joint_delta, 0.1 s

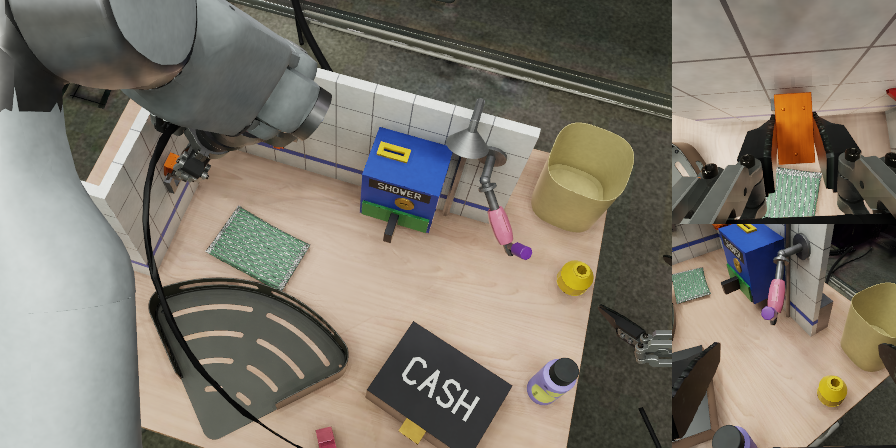R joints -67 30 27 116 43 -29 -36, 454 -143 252, 50 71 -50, 82 -57 0, 100. L joints -60 -73 145 -92 126 -31 -37, 472 433 152, 0 50 -87, 100 0 0, 22. Camera 83 78 994, 41 14 -90, 32 -95 0

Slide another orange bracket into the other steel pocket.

L494502504499502504496496
